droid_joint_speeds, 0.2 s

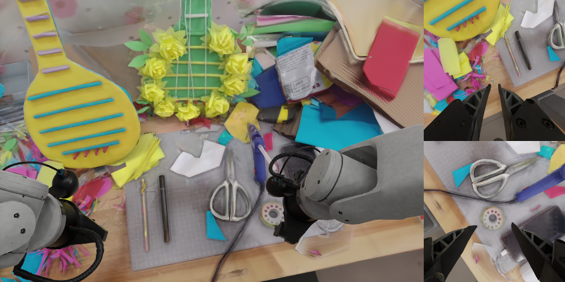R joints -160 38 117 -129 91 32 -19, 260 -160 44, 11 16 -98, 84 -55 0, 75. L joints 137 21 -113 -134 -128 40 39, 284 221 130, 13 -6 -99, -42 -91 0, 20. Camera 110 16 824, 39 -7 -92, -19 -98 0

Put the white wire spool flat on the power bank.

[-0.42, 0.21, 0.12, 0.26, -0.03, -0.24, -0.07, 0.10, 0.00, 0.00, 0.00, 0.00, 0.00, 0.00, 0.00, 0.76]
